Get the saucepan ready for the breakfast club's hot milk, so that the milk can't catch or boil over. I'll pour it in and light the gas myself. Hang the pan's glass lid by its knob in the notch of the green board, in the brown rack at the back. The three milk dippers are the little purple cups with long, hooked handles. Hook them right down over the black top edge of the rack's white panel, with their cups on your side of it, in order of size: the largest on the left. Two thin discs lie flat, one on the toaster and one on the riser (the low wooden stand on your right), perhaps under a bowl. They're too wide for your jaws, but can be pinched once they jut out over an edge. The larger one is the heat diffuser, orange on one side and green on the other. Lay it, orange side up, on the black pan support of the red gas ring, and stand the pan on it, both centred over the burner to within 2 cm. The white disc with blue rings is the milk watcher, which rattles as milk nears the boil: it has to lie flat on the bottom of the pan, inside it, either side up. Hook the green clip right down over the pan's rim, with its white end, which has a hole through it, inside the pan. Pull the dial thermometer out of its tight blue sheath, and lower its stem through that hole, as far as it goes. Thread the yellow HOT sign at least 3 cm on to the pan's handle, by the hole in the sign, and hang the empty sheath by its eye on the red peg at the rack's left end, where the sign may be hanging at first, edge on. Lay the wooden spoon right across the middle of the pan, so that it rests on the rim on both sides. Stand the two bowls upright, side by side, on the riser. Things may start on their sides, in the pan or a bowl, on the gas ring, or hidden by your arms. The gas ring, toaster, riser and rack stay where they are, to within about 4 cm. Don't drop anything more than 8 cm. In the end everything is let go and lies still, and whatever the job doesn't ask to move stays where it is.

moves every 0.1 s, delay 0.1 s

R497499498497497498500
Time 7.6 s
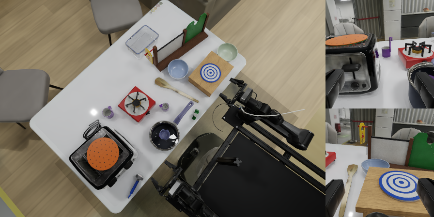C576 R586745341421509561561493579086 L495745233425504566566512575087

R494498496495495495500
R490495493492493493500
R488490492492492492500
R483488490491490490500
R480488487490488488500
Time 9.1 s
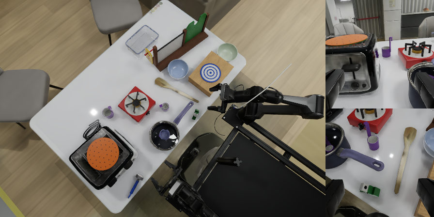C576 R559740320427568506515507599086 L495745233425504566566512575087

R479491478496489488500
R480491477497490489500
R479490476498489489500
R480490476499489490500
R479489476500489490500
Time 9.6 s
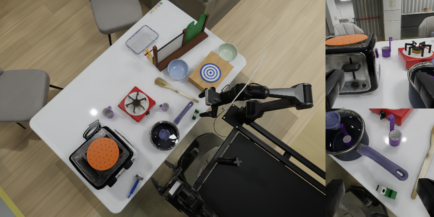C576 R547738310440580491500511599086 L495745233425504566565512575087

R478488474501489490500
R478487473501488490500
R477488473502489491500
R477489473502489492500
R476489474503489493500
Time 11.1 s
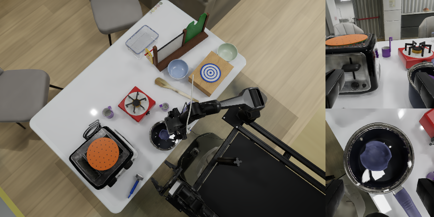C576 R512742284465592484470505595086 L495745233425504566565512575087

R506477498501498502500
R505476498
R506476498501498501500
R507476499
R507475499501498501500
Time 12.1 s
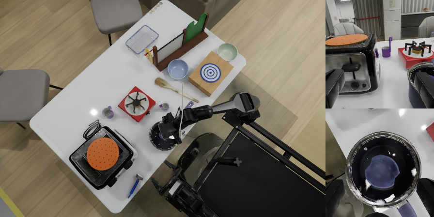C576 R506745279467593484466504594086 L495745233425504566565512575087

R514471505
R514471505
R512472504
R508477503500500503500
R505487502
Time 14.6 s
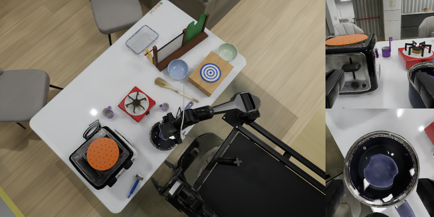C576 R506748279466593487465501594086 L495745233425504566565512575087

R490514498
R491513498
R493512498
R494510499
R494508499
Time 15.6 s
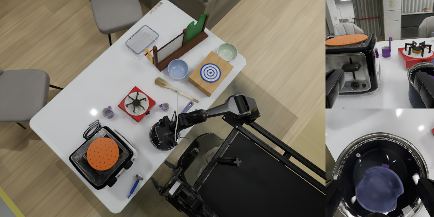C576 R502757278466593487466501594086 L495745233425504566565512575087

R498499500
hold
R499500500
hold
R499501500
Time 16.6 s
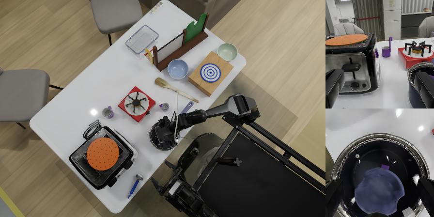C576 R502758278466593487466500594086 L495745233425504566565512575087

hold
hold
hold
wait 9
R500500500500500500460
R500500500500500500460
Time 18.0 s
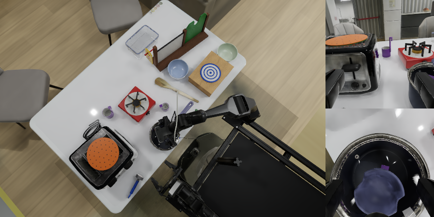C576 R501758278466593487466500594073 L495745233425504566565512575087

R500500500500500500460
R500500500500500500460
R500500501501499500460
R500500500501499500460
R500488500500500501490
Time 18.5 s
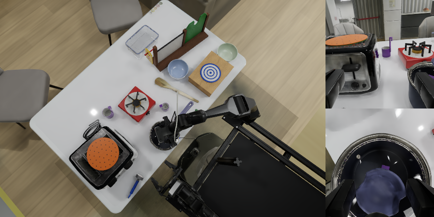C576 R501757278465593487466501594059 L495745233425504566565512575087

R500476501
R499466507500501503490
R497458513500502505490
R496460524502504506490
R496461535504506506490
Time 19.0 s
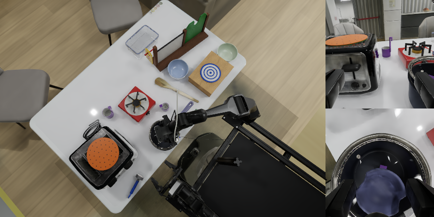C576 R501750280465593489467499594059 L495745233425504566565512575087

R497468534504506506490
R498470537504506506490
R498471538505506506490
R497469542505507507490
R497473534504506506490
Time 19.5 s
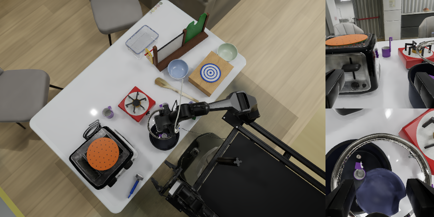C576 R500743292461592497474492596059 L495745233425504566565512575087

R498473535505505507490
R499473538506505507490
R499471543507506508490
R500474538506505507490
R500475540506506508490
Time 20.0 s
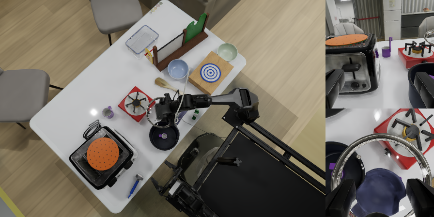C576 R499737306457590506482485597059 L495745233425504566565512575087

R500475541507506508490
R500474546508506509490
R499476539507505508490
R499476540508504509490
R500476542509504509490
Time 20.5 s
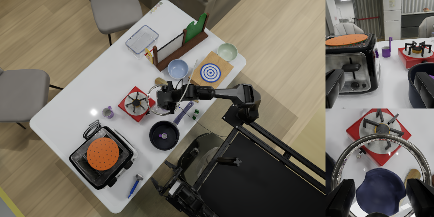C576 R500732321453587516491478597059 L495745233425504566565512575087

R500474546510505510490
R499475540509505509490
R500475541509504509490
R501474542510504510490
R502472547512504511490
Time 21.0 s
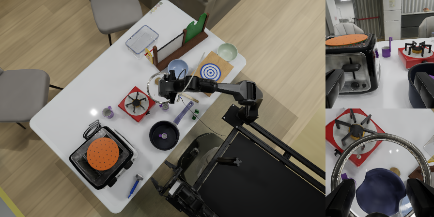C576 R501727336450582526500469595059 L495745233425504566565512575087

R501473540511504510490
R501473541512503510490
R502472542512503510490
R503470547514503510490
R502472540512503509490
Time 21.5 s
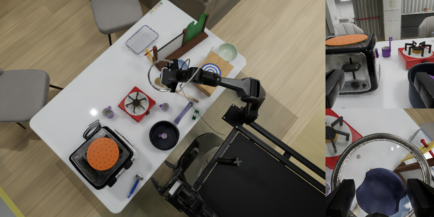C576 R503723352447576538507460591059 L495745233425504566565512575087

R503471540514502509490
R504469542515502510490
R506467546516502510490
R504469539514502509490
R505468539516501509490
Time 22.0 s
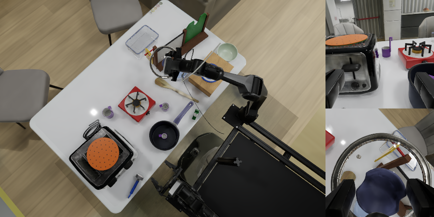C576 R506718367445568549514450586059 L495745233425504566565512575087

R506467541517500509490
R507465546519500509490
R505468535516500508490
R506467534517500508490
R506466536518499508490
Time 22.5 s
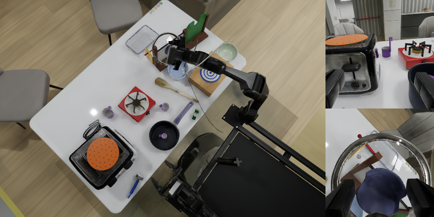C576 R509715380444559558517440578059 L495745233425504566565512575087

R506466537518499508490
R508465541520498508490
R508465542522498508490
R506467534519497508490
R506467535521496508490
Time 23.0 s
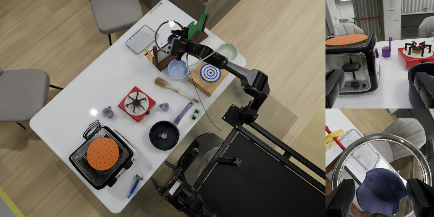C576 R513712394443549566520430569059 L495745233425504566565512575087

R505467537522495508490
R504468533521495508490
R505470535523494507490
R506472537525492506490
R504473531522492506490
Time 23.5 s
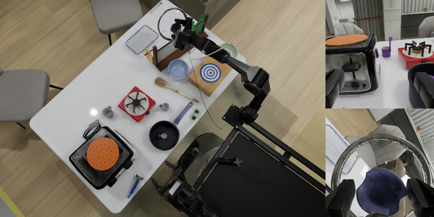C576 R517710411439532572520418553059 L495745233425504566565512575087

R508473531524492505490
R510471530526491506490
R516469531529490505490
R521468530529489504490
R526470523528487501490
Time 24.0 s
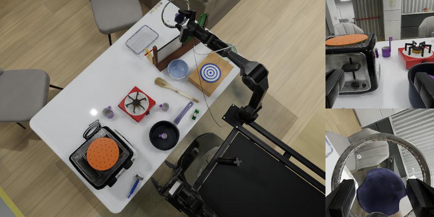C576 R524710427434514574514406530059 L495745233425504566565512575087

R529473518528487499490
R532480514525489498490
R534485512523490497490
R527486507518493499490
R526492506515493499490
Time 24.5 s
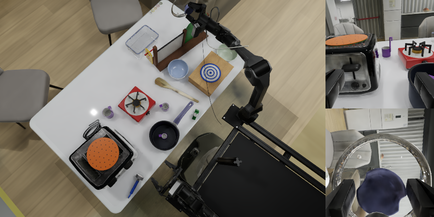C576 R537711436426502567501400504059 L495745233425504566565512575087

R526497505514493499490
R522496503512493500490
R522498504510494501490
R520496503508495503490
R516491501507495505490
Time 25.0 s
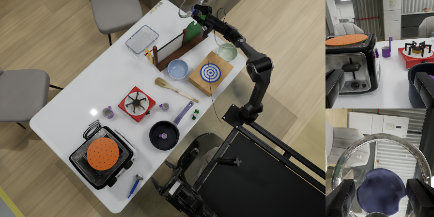C576 R545719439421502561492401493059 L495745233425504566565512575087

R514489500506496506490
R512488499505496507490
R511487499505497508490
R510486500504497508490
R510485500503498508490
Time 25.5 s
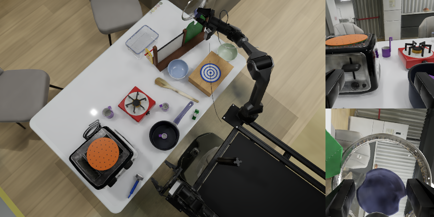C576 R550725440418501557491401489059 L495745233425504566565512575087

R509483500503498508490
R509482500503499509490
R509482499503499509490
R508482499503499509490
R507479500503499509490
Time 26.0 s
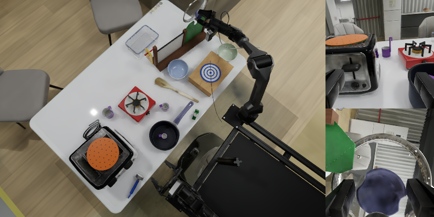C576 R552728440416502555491401489059 L495745233425504566565512575087

R506477500503500509490
R505475500503500509490
R504474500503500509490
R504474499503500509490
R504474500503500509490
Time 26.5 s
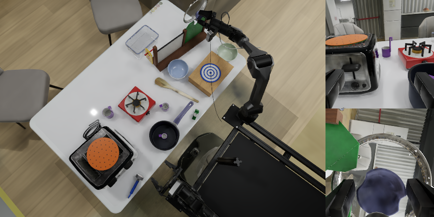C576 R552728440416501554491401488059 L495745233425504566565512575087

R504476500503501508490
R504480501502501507490
R503484501502501504490
R501490500
R500495499
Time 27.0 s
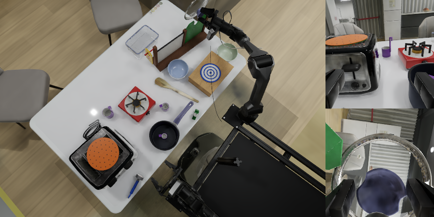C576 R553723440417494555498401486059 L495745233425504566565512575087

hold
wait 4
R499510500499499497490
R498519501498499494490
R497528501497498490490
R497535502497498488490
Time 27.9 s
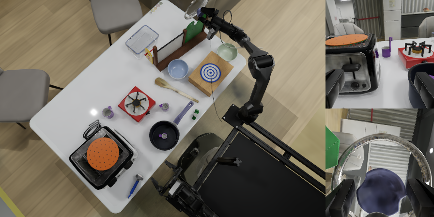C576 R553724439416496553495401485059 L495745233425504566565512575087

R499537503497499490490
R501535504497500494490
R502532503498501496490
R503531501
R502528501
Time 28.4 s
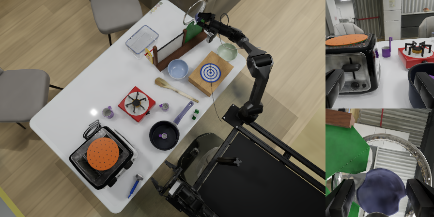C576 R552733439414503552488402487059 L495745233425504566565512575087

R501525500499500500490
R501523500
R500522499
R500518499
R500516499
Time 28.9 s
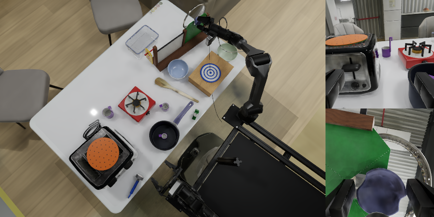C576 R553739439415503553488402487059 L495745233425504566565512575087

R499517498
R499519498
R498519497
R498517497
R498513498
